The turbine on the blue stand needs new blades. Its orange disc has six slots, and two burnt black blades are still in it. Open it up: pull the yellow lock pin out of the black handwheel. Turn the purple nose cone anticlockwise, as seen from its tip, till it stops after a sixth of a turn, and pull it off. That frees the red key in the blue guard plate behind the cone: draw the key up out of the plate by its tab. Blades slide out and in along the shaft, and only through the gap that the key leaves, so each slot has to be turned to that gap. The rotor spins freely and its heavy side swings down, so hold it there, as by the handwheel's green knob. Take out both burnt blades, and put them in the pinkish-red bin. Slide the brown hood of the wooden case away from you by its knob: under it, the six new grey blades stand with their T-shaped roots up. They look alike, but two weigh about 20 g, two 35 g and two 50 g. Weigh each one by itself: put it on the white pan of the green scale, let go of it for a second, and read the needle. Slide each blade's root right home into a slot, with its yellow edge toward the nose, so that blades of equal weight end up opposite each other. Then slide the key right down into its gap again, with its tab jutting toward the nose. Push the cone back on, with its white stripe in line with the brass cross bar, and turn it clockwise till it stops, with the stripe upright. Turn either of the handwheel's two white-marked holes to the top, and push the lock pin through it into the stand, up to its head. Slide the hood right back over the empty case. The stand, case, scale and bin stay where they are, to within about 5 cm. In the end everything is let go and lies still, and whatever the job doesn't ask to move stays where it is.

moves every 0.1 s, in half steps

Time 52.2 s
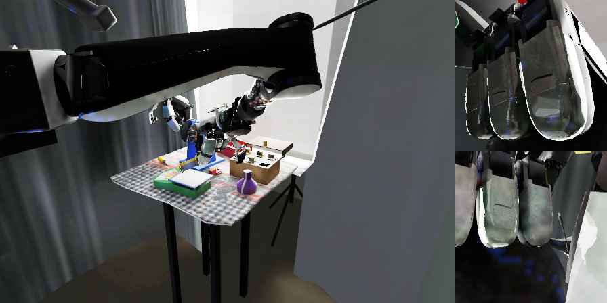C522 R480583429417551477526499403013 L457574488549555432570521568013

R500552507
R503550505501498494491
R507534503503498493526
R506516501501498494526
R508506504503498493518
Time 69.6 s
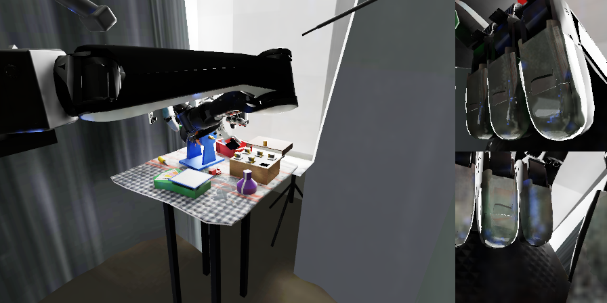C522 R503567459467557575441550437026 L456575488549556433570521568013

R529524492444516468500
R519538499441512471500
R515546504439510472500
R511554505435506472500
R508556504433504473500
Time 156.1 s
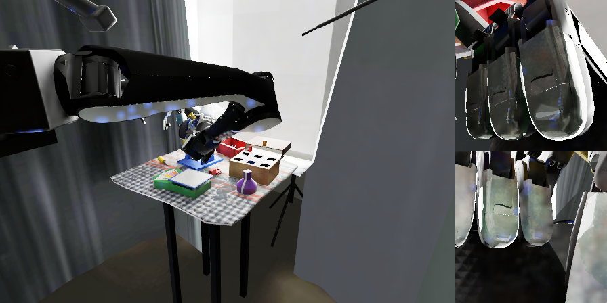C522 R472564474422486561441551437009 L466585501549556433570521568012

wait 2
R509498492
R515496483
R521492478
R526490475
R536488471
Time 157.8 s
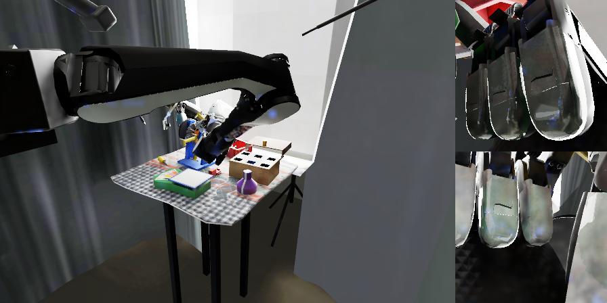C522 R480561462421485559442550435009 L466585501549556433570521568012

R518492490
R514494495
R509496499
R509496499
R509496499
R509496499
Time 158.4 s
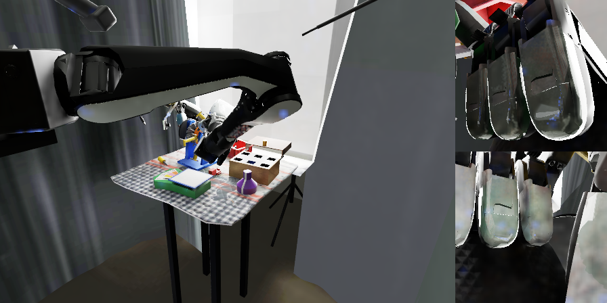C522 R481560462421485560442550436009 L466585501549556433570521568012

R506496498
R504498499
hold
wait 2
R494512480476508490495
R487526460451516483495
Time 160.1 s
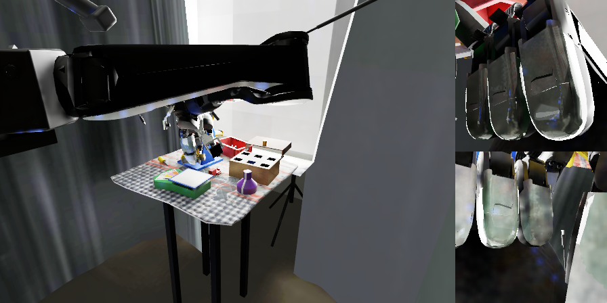C522 R474583430437578502490495401009 L466585501549556433570521568012

R484538477484474494495
R488536494497494502495
R496542498
R498544497
R497528499500498500530
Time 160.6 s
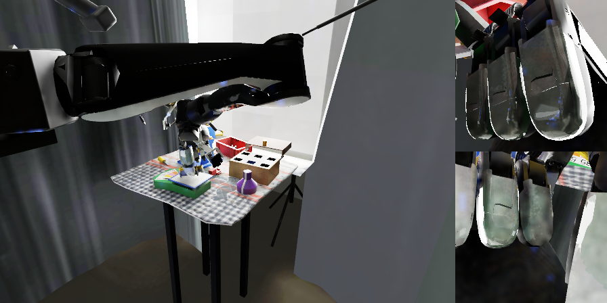C522 R472592428438579496496491400010 L466585501549556433570521568012

R497510499500498500530
R497502499500498500521
R496500501500498500514
R497500502500498500509
R497500502500498500507
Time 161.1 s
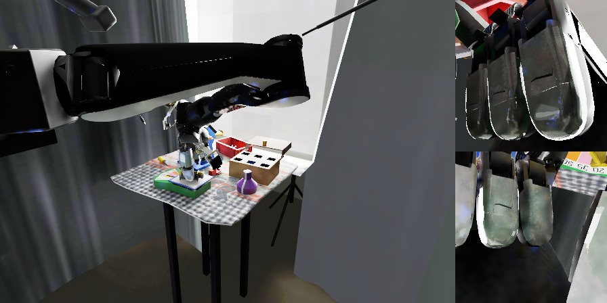C522 R472593428438579495497491400028 L466585501549556433570521568012

R498500501500498500506
R498500501500500500505
R500500500500500500505
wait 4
R509470503
R518442505
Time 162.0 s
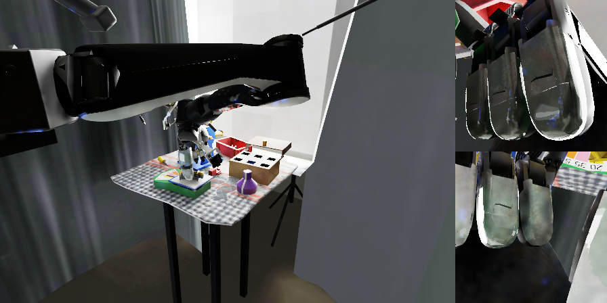C522 R472590428439579493498490401029 L466585501549556433570521568012

R549452525508504473500
R578476539510506444500
R580498542507506432500
R572504545508504434500
R537506528505500462500
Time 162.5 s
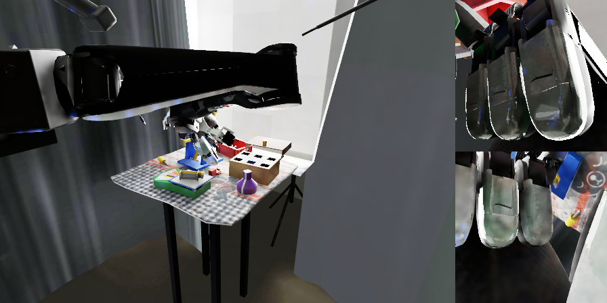C522 R491584437481598502493501400029 L466585501549556433570521568012

R505510507499500491500
R494506499
hold
hold
hold
R467504481499502498500
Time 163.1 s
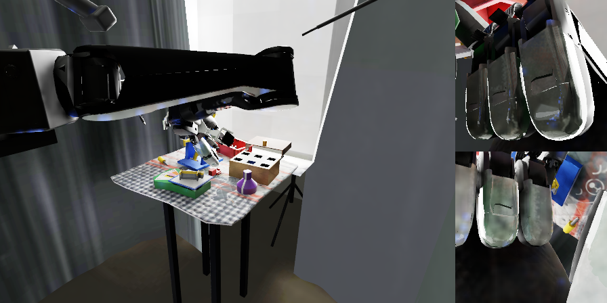C522 R491585437484599502492500400029 L466585501549556433570521568012

R436506464
R405508451500500500500
R391510449498498501500
R423522463
R454532479
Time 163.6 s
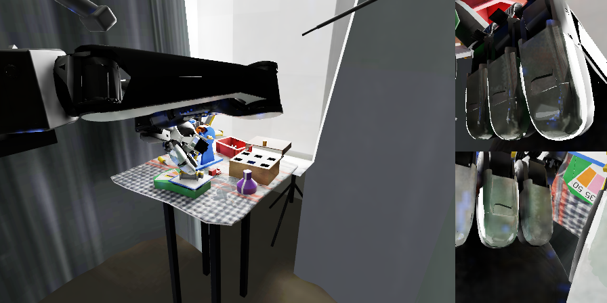C522 R473588428484599501491500400029 L466585501549556433570521568012

R482540491
R498542497
R502526499499502498469
R499510498499502498469
R497502499500500500483
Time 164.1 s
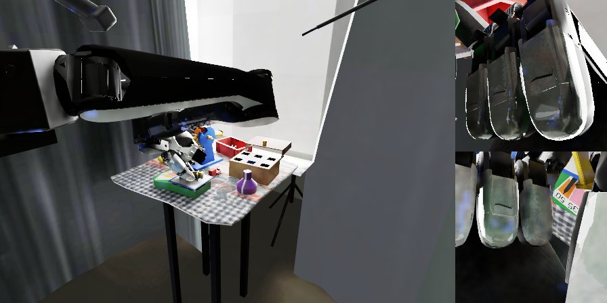C522 R473594427485599501490499400010 L466585501549556433570521568012

R498500501500500500494
R500500500500500500494
R500500500500500500494
R501472502
R502444503
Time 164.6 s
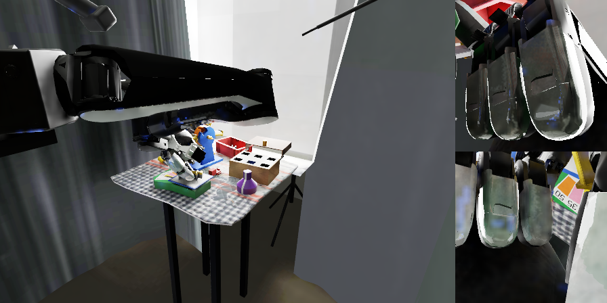C522 R472592427484599499490498401010 L466585501549556433570521568012

R507438527520502522494
R515446543537504543494
R532454546543506548494
R543458548544508550494
R547460550544506550494
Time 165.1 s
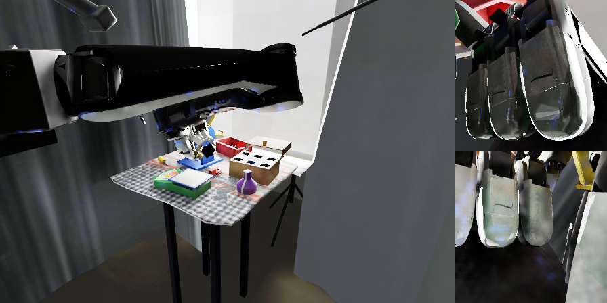C522 R472579440445577532482527405010 L466585501549556433570521568012

R550464551543506548494
R548468552542508546494
R542470554544508545494
R539470556545508547494
R535472558544508550494
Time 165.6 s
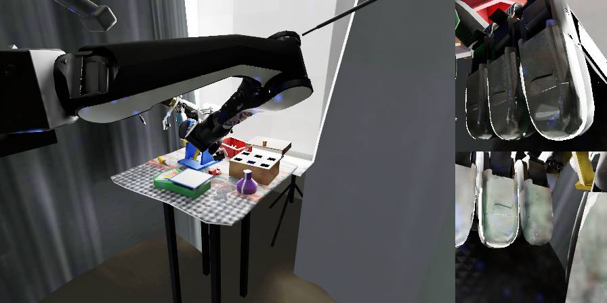C522 R479569453421524556459547422010 L466585501549556433570521568012

R532472560544508550494
R529470563546508549494
R506484551530506530494
R487498541514504513494
R479500522503500505494
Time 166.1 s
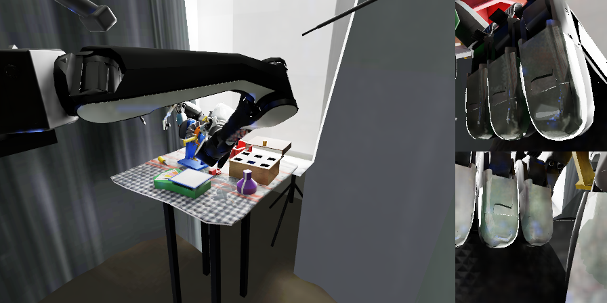C522 R481564464422486561441550436010 L466585501549556433570521568012

R487498509
R497498502
hold
hold
R497498507497500499494
R492498510494502502494
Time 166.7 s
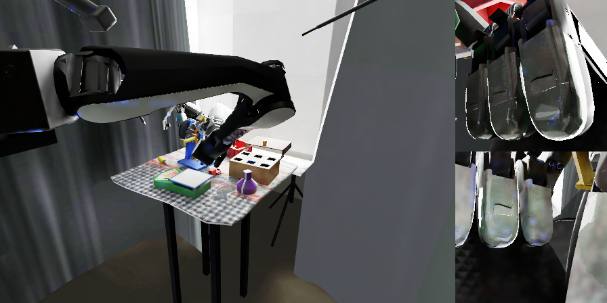C522 R480564465422486561441550436010 L466585501549556433570521568012

R491496508494500502494
R488498508
R487500509
R490500507
R488502508
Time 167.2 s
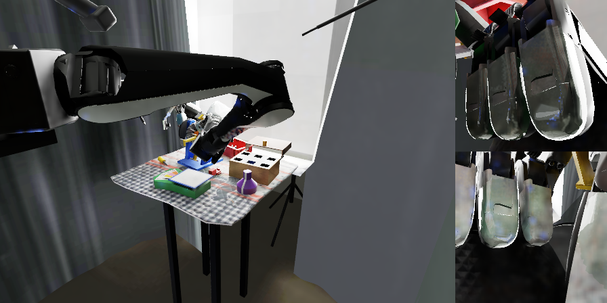C522 R478564468422487561441548435010 L466585501549556433570521568012

R490504510
R491504508
R491504508
R490504510
R490502510
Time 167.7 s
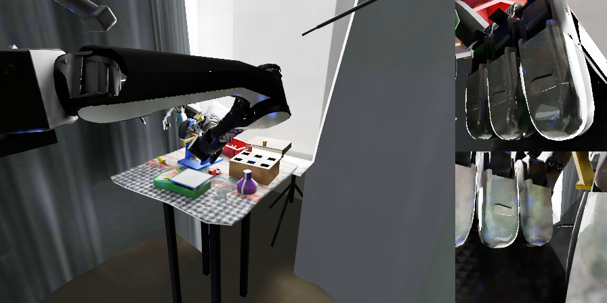C522 R477564470422487562441548435010 L466585501549556433570521568012

R490502510
R490500510
R490500510
R492500506
R494498502
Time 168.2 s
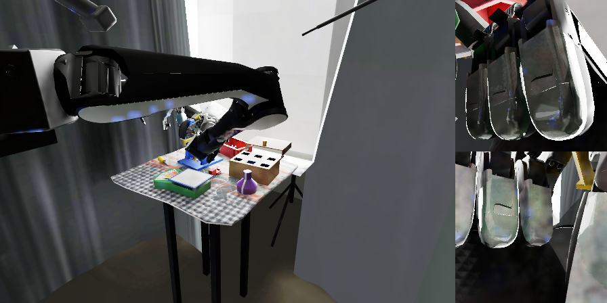C522 R475565471422487561441548435010 L466585501549556433570521568012

R497500502
R498500501
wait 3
R495498503
R490496507499498498494
R487496509
R487498509
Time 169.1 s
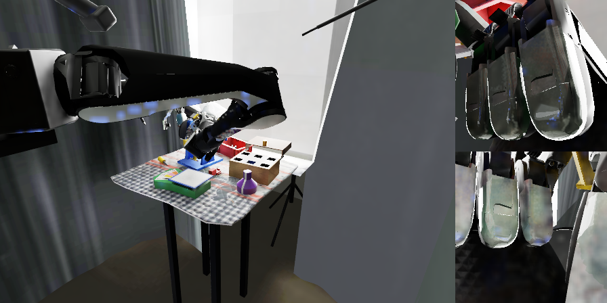C522 R474565473422489561442548434010 L466585501549556433570521568012

R487498509
R487498509
R490498507
R495498503
hold
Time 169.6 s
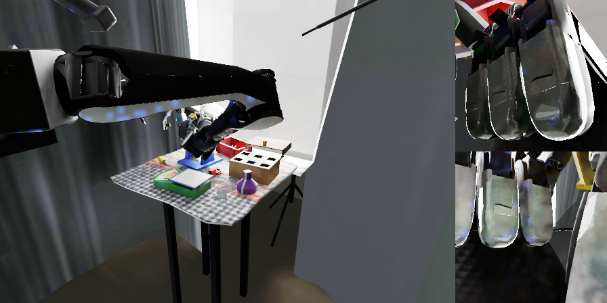C522 R472565474422489561442547434010 L466585501549556433570521568012

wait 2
R498498501502498499530
R498498501502498499530
R500498500500500500522
R502502499500500500514
R500502500500500500509
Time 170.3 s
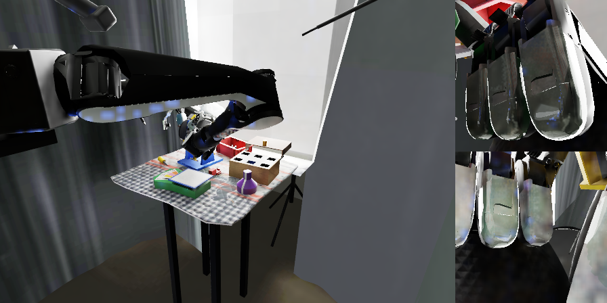C522 R472564474421488560442548434028 L466585501549556433570521568012

R500502500500500500507
R500502500500500500506
R502502499500500500505
R502500499500500500505
R522500482
R539500465
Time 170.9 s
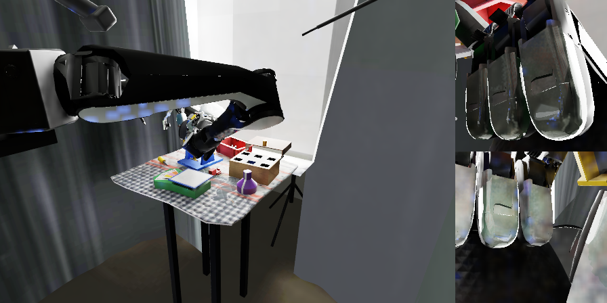C522 R472564473420487559443548434030 L466585501549556433570521568012

R551502462486502483496
R552500466473504468500
R546490471463496453500
R541486472459490444500
R543488470461484440500
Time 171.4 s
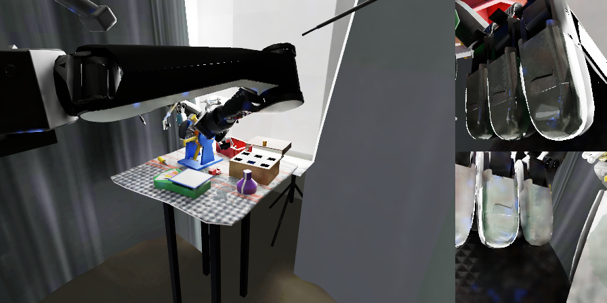C522 R484565466424535555463546419030 L466585501549556433570521568012

R544492472463480440500
R531508478465470442500
R516520484467460445500
R506536491469452448500
R501546497471448452500
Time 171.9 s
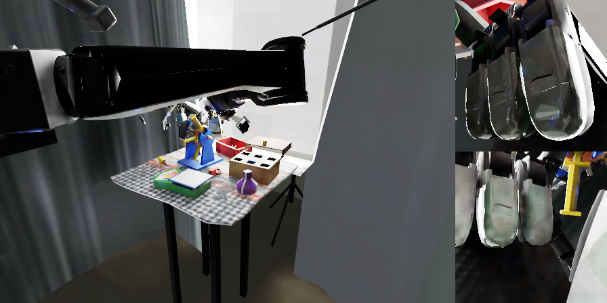C522 R492571461447583517512528405030 L466585501549556433570521568012

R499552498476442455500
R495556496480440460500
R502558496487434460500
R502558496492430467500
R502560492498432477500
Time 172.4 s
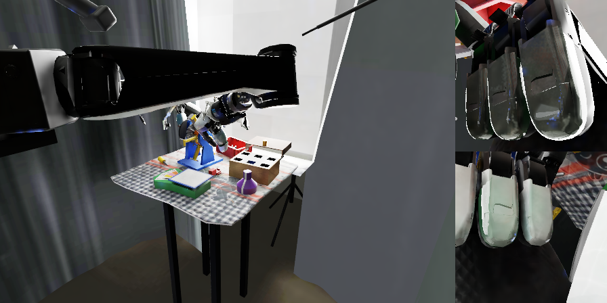C522 R493583460482598488568504427030 L466585501549556433570521568012

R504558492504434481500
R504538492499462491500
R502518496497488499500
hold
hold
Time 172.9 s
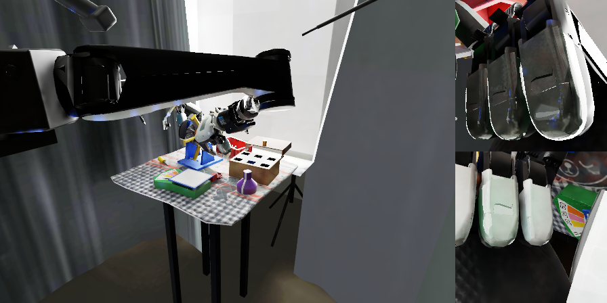C522 R493589460491599486583500444030 L466585501549556433570521568012

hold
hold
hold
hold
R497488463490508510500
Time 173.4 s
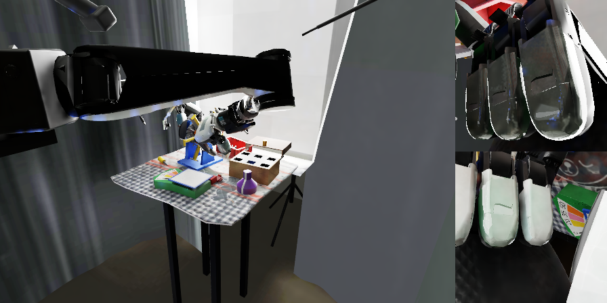C522 R493590459489598484582500443030 L466585501549556433570521568012

R494474429478516518500
R492504411473518524500
R496538410471520528500
R499558432475514520500
R500550461485508510500
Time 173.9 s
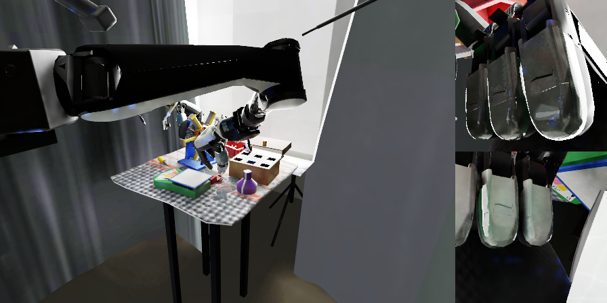C522 R491595441468589467574501432030 L466585501549556433570521568012

R498538487495504503500
R498534494
R498534497
R499534498
R498532494496500501472
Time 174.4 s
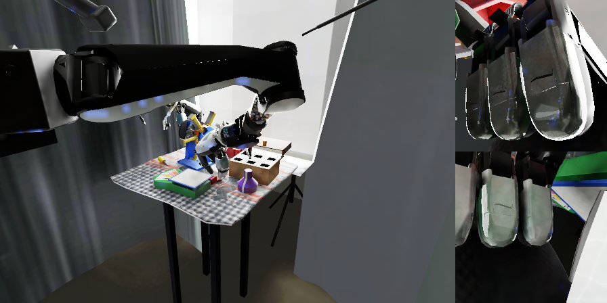C522 R491599442467589470573504432024 L466585501549556433570521568012

R495530486491500501472
R500500500500500500500
R500500500500500500515
R498506497497500499515
R501506497498500501513
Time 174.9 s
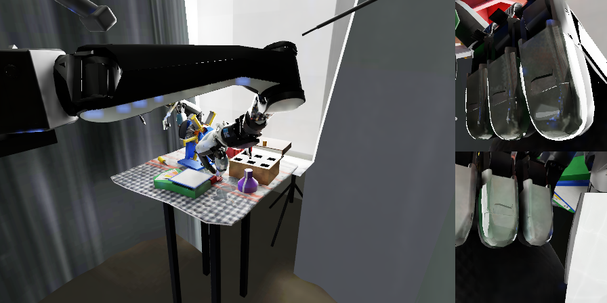C522 R491599442466589469573504432006 L466585501549556433570521568012

R498504497498500501509
R498506497498500501506
R499506496499500498505
R499506496499500498505
R498506497
R499504496
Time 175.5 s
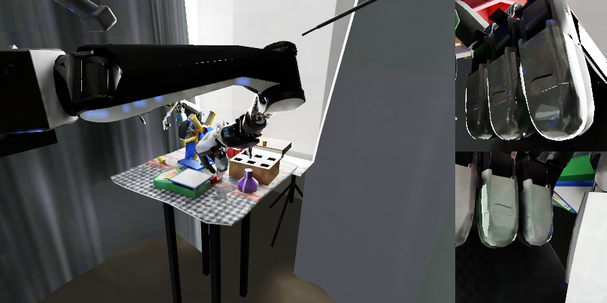C522 R491599442466589470573504432010 L466585501549556433570521568012

R499504496
R499498498
R499492498
R498486501
R498486504
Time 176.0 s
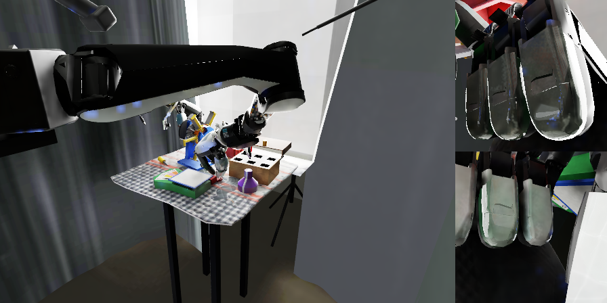C522 R491599441467589468573503432010 L466585501549556433570521568012

R498488504497500495512
R499488503489500488512
R499488506486498480512
R496492505483496475509
R493494507483494475509
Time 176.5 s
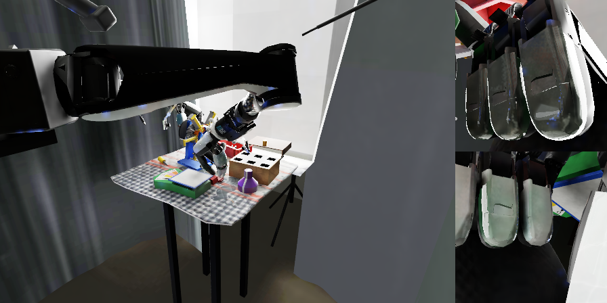C522 R492598439478586455571482432018 L466585501549556433570521568012

R493498507482492474508
R493504505487492482507
R492510503495494489506
R496508501497498495505
R499506503499498498505
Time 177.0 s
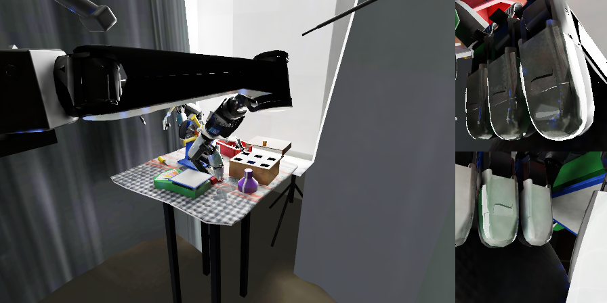C522 R490601439490584446570468437021 L466585501549556433570521568012

R501508504500500500505
R502508503500500500505
R499508503
R501508504
R501510504
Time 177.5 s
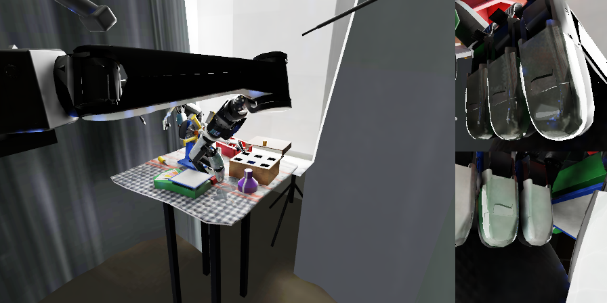C522 R490602439488583445570468437022 L466585501549556433570521568012

R499508506502500499476
R498508504503500498476
R501506502503498498488
R503506501502498499488
R501504502501498497488
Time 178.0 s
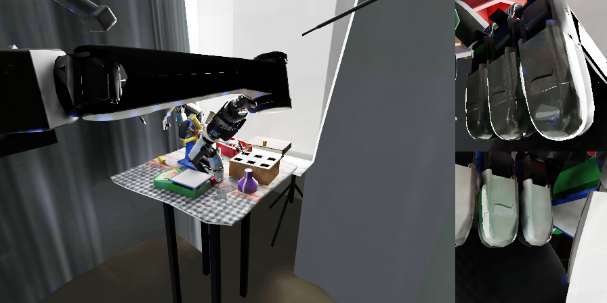C522 R490603439488583446570469436016 L466585501549556433570521568012

R502504503
R501504502
R503504501
R501504502
R501504502
R501506502
R503504501
R503504501
R506488508
R509472513
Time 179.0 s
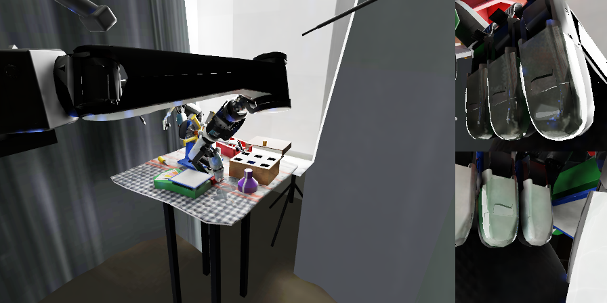C522 R490602439490583445571467437016 L466585501549556433570521568012

R511458519
R510452525
R508468519
R507484510
R502492503
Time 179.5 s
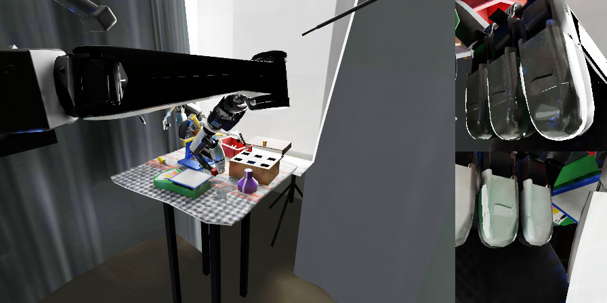C522 R491597442490583446571468437016 L466585501549556433570521568012

R501494502
R502494503
R502494503
R501496502
R501496502
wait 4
R499476498
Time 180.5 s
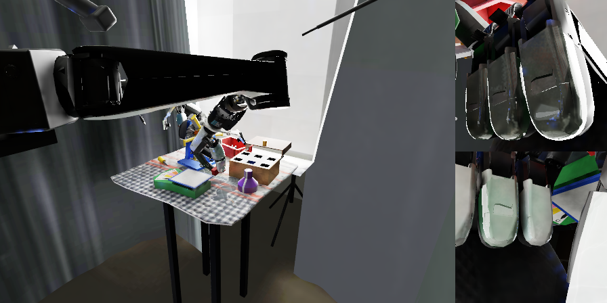C522 R492596442490583446571467437016 L466585501549556433570521568012

R496454498
R460458474512498511490
R425474445523496518490
R408488420522494521490
R409494417521494520490
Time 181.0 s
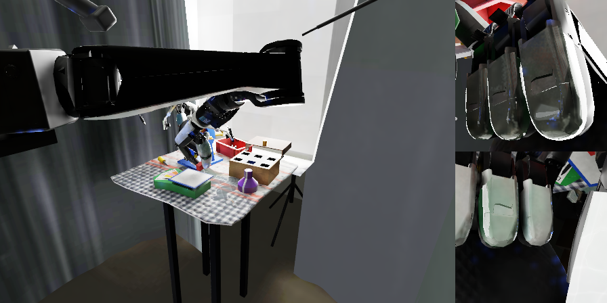C522 R478588434482589458576485436016 L466585501549556433570521568012

R441508443512498514490
R471522469502500506490
R496530491
R499530498
R499520498498502501520
